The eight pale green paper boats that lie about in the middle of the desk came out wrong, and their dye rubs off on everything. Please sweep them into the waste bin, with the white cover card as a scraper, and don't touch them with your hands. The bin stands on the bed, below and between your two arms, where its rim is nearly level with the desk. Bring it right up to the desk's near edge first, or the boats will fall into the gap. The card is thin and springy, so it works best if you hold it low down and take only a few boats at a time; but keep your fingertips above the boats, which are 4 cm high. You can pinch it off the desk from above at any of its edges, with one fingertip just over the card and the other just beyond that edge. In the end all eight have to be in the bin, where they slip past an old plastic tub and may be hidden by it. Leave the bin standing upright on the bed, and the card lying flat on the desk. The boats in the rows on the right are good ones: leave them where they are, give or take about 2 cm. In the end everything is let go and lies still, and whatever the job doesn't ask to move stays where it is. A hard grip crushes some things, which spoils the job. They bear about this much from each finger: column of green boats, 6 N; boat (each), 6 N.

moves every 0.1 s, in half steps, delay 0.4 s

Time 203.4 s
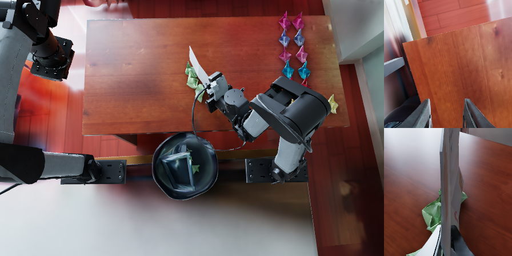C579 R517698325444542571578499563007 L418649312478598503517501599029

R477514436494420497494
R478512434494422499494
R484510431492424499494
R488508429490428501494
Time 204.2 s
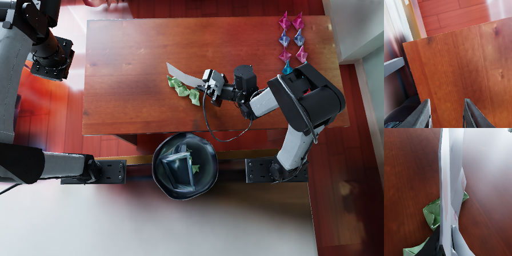C579 R510698323414542527527495596007 L418649312478598503517501599029

R504500447486470504494
R505498453486476504494
R505498457487482506494
R504496463487486506494
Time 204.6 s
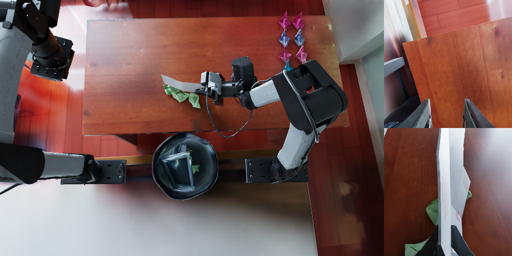C579 R509699319411544509507494600007 L418649312478598503517501599029

R505494469487488506494
R503494472487490506494
R503494473487492506494
R503494475489494505494
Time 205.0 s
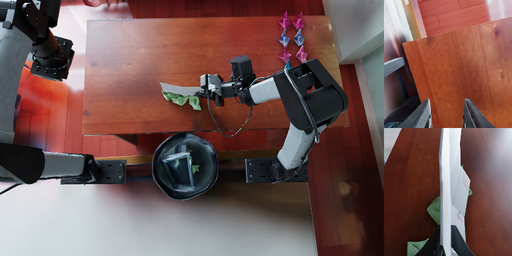C579 R509699316411545500497494600007 L418649312478598503517501599029

R502494482493496505494
R503496488494496503494
R503498492
R502498496
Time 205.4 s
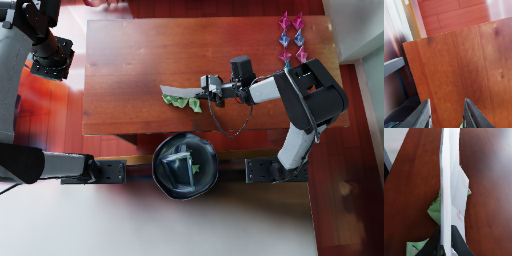C579 R509699314410544496494497600007 L418649312478598503517501599029

hold
hold
hold
hold
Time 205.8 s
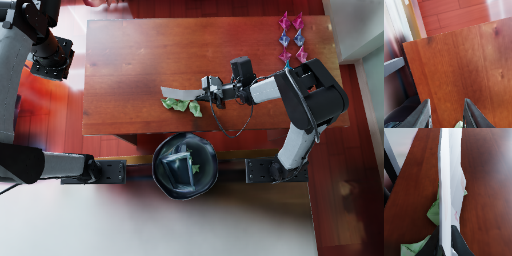C579 R509699312410543493492501600007 L418649312478598503517501599029

hold
hold
hold
hold
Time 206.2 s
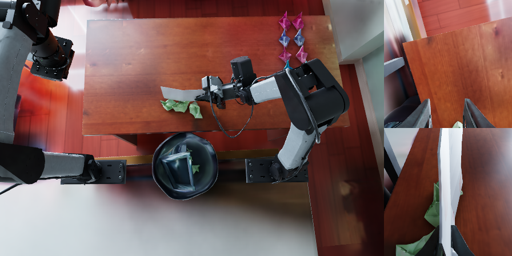C579 R509699312410542492492501600007 L418649312478598503517501599029

R523502505502510500494
R547502509502518500494
R566502515502526500494
R569498524504528500494
R539496486506518501494
R510496445506510501494
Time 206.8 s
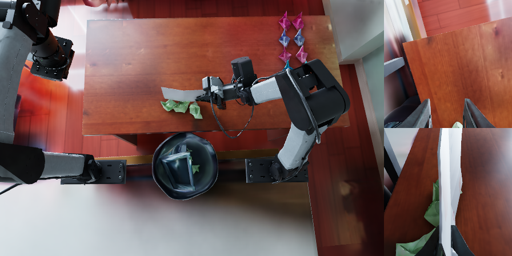C579 R511699312410543494494501600007 L418649312478598503517501599029

R490498413
R479496408506500499494
R479492418508500501494
R479488424510498503494
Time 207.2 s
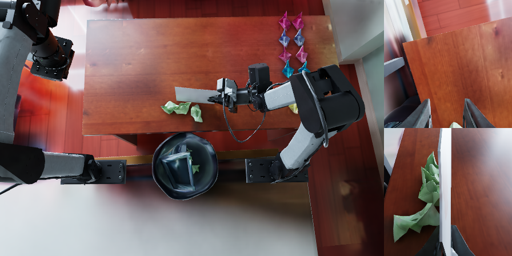C579 R522699310410543504506502600007 L418649312478598503517501599029

R481490424510490503494
R483488425510482503494
R484488429510474503494
R486492429508466503494
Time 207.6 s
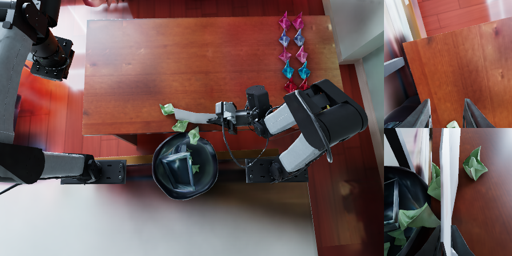C579 R520700290410544499501504600007 L418649312478598503517501599029

R488470461504476502494
R493448489500484500494
R489420523500490500494
R486418536494492497494
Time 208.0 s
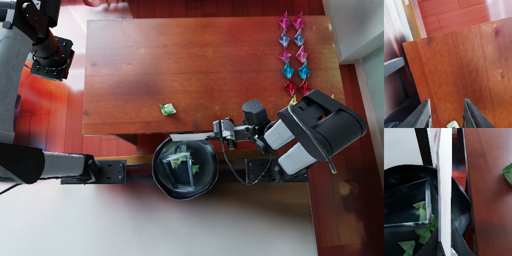C579 R518699276410543489489501599007 L418649312478598503517501599029

R477456559483486490494
R466490576478480486494
R450512594481478488494
R443514597487476491494
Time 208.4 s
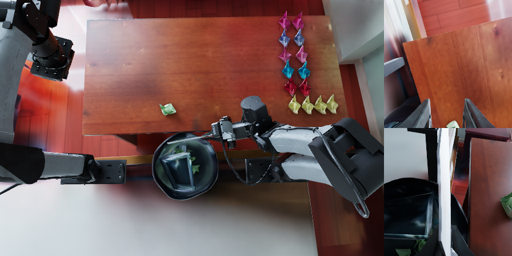C579 R515689275409540485481492598007 L418649312478598503517501599029

R434506594494476497494
R430506597494478499494
R431508586492480499494
R434512578490482497494
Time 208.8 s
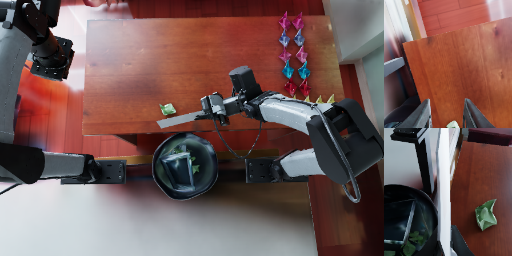C579 R508683291412543478475497597007 L418649312478598503517501599029

R441514563488482497494
R448518552487484495494
R455520533485486496494
R462520520485488496494
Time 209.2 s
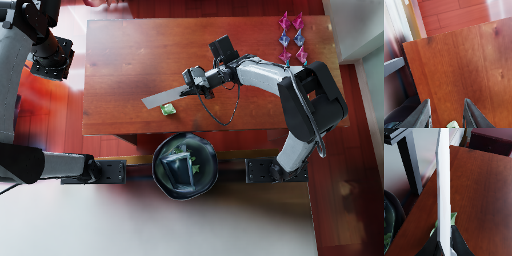C579 R494682312415543470464494593007 L418649312478598503517501599029

R472520505485490496494
R478520501487492495494
R487518491488494497494
R491518489488496497494
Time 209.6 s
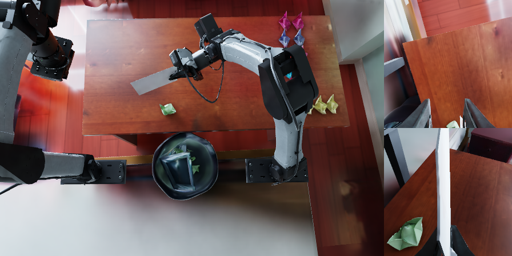C579 R486682325417543466459493591007 L418649312478598503517501599029

R492518487490496497494
R491518489490496499494
R491518489492496499494
R489518491492496499494
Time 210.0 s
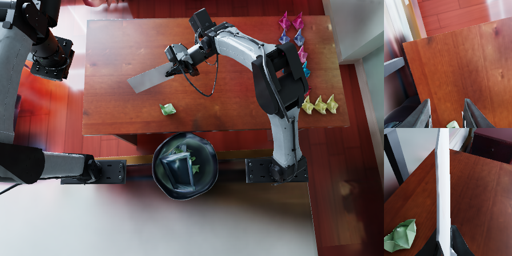C579 R483682327418544463457495590007 L418649312478598503517501599029

R493516491492496499494
R495508494
hold
hold
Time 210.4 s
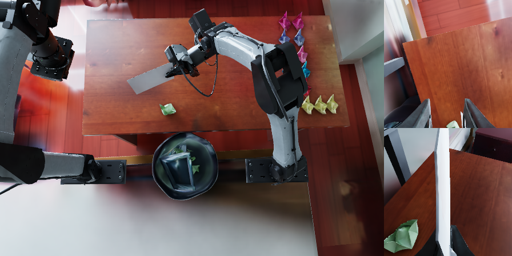C579 R483683327418544462456497590007 L418649312478598503517501599029

hold
hold
hold
hold
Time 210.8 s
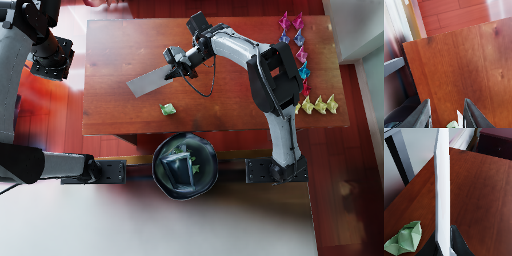C579 R482685326419543459455500589007 L418649312478598503517501599029

R496530502502492500494
R494560503502484500494
R496586498500478498494
R504598483496474496494
R532564444496478496494
R554528409496482498494
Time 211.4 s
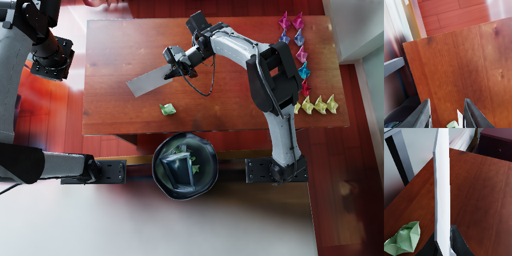C579 R482686327420542458453498588007 L418649312478598503517501599029

R572500387498488498494
R572486393506492499494
R566476408513496505494
R561478417517498506494
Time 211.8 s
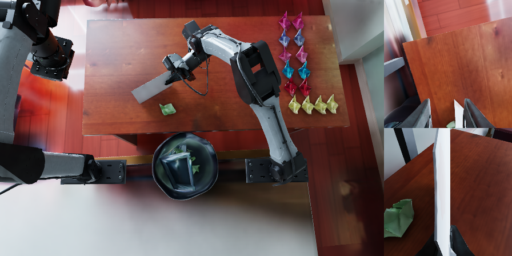C579 R483700325425542449444501583007 L418649312478598503517501599029

R563486416517502504494
R563492418515504504494
R561492421515506504494
R560494423515508504494
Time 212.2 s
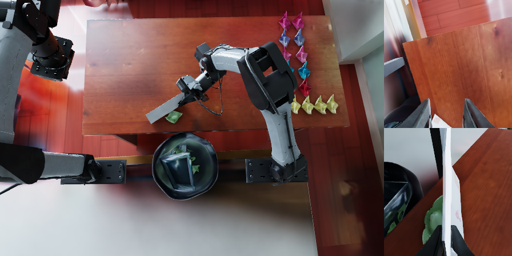C579 R495701305428540444441507581007 L418649312478598503517501599029

R559494421512510503494
R559494419512510503494
R528450467512508503494
R500406514512506503494
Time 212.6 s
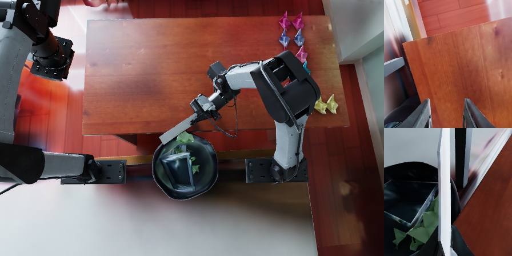C579 R506700288427541445441505581007 L418649312478598503517501599029

R466398568522508499494
R455414586527510491494
R454460588530512480494
R454494594535514474494
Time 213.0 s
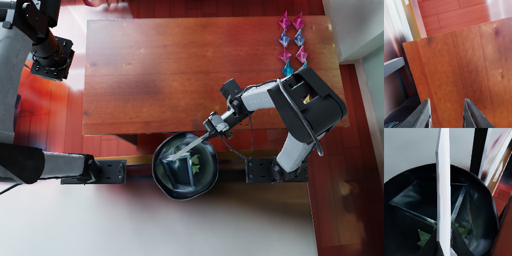C579 R515699274426541447443504582007 L418649312478598503517501599029

R451508598543516473494
R446516611547518474494
R449520615550520476494
R449518617550520478494
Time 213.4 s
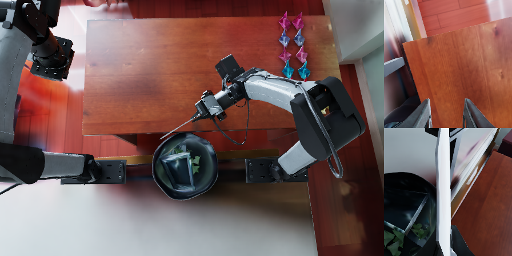C579 R505682290422547458446485583007 L418649312478598503517501599029

R456514606546520483494
R459510599543518485494
R469508584537518486494
R474506575533516488494
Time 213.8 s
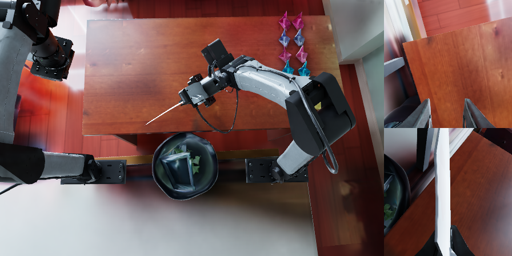C579 R495682304426561472447472580007 L418649312478598503517501599029

R483504560527514491494
R486504550521512494494
R492502537517510494494
R495500529514510496494
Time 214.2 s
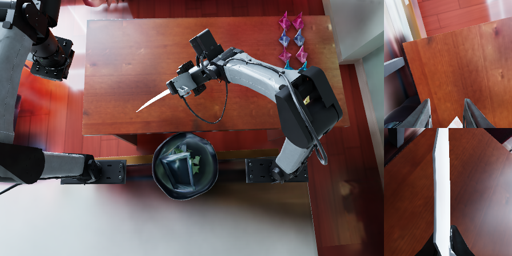C579 R489683316428569487449461577007 L418649312478598503517501599029

R497498523512508497494
R497496523510508499494
R496496521510508499494
R496496521510508499494
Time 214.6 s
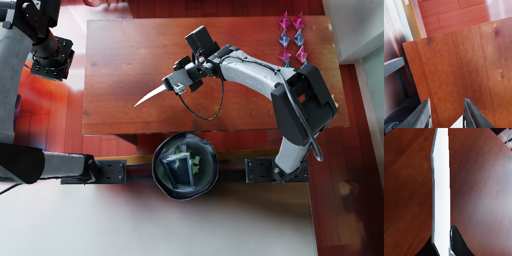C579 R487684320430571493449458575007 L418649312478598503517501599029

R498496516508506499494
R499496512504504500494
R499496508
R498496504
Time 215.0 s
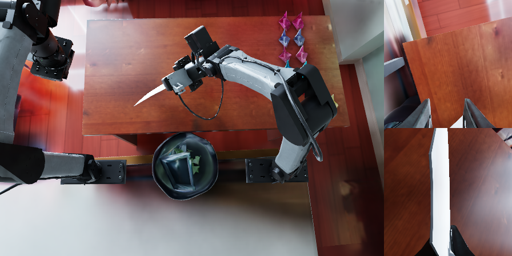C579 R487684321431572495450457575007 L418649312478598503517501599029

R500496502
hold
hold
hold
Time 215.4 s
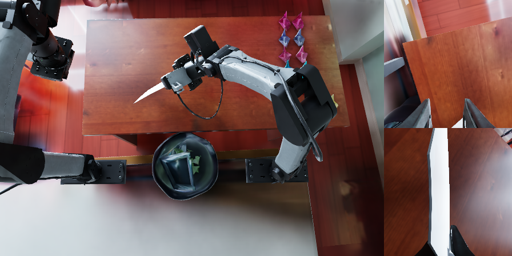C579 R486684323431572498451455575007 L418649312478598503517501599029

R502502500514502496494
R502504502528506495494
R502506500539508491494
R502498500547508491494
R499486510553510492494
R500480518558512493494
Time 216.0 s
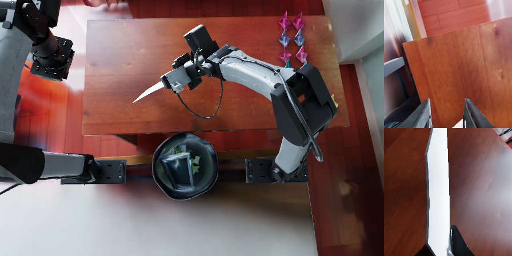C579 R486684323431572499451455575007 L418649312478598503517501599029

R504484520557512491494
R506488521557512491494
R510492521559510491494
R514498520559510491494
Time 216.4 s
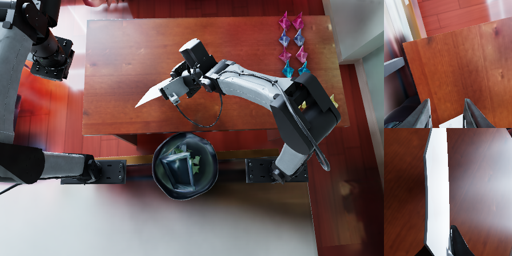C579 R486688321437576516450444566007 L418649312478598503517501599029

R524512519555506492494
R528524519550504494494
R532532518538500498494
R526536513528498499494
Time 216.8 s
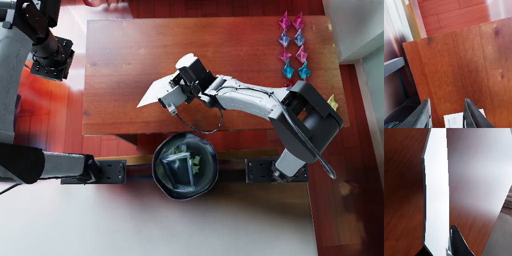C579 R487690321443574535448434554007 L418649312478598503517501599029

R521536510520496498494
R513520509516496500494
R515516508514498500494
R517518508512498499494
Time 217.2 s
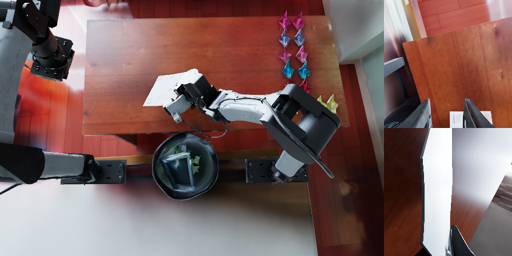C579 R491696321446568549445427542007 L418649312478598503517501599029

R521524506510498497494
R523526505507500495494
R523524503507500495494
R522522501506500497494
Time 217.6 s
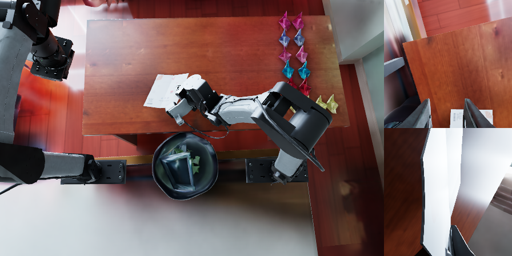C579 R492700321444566551445425536007 L418649312478598503517501599029

R524524501506500495494
R525522503506500495494
R521518504506500495494
R518512502
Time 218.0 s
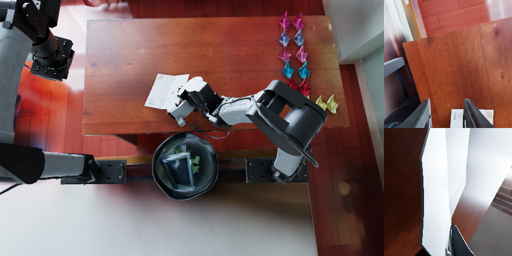C579 R493703321444565552444425534007 L418649312478598503517501599029

R516510502
R516510500
R516510500
R516512500
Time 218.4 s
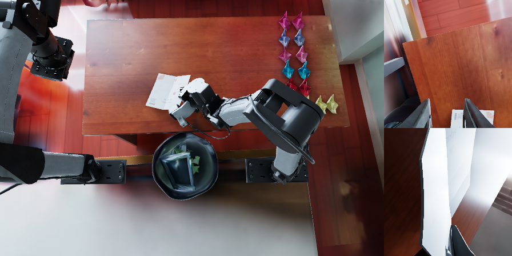C579 R494705321444565552444424533007 L418649312478598503517501599029

R516510502
R510508503
R504502502
hold
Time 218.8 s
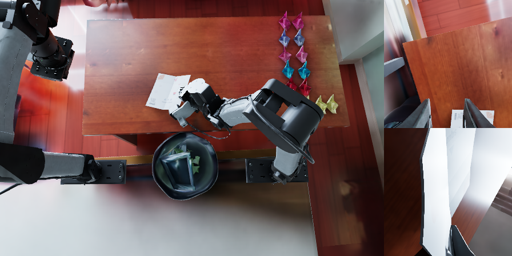C579 R495705321444564553444424533007 L418649312478598503517501599029

hold
hold
hold
R500500498498500500539
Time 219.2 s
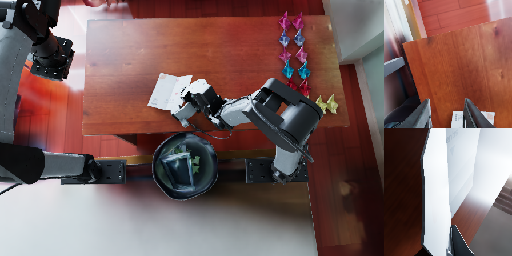C579 R496706321445565553443425532007 L418649312478598503517501599029

R500502498498500500539
R500502498498500500527
hold
hold
hold
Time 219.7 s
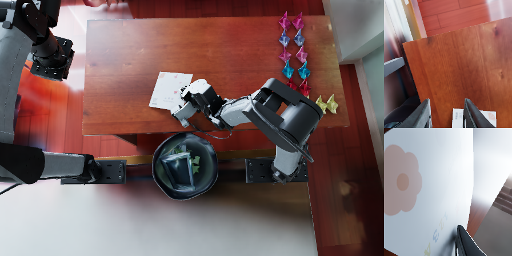C579 R496706321445564553443425532031 L418649312478598503517501599029

hold
hold
R530498495
R557498489
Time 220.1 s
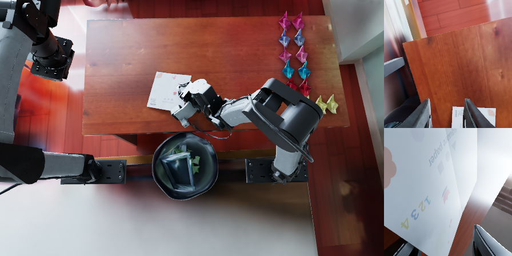C579 R496706321445564553443425532045 L418649312478598503517501599029

R581476485498504502500
R575438489503504508500
R552392496504506514500
R542380495497510512500
R537394488491512507500
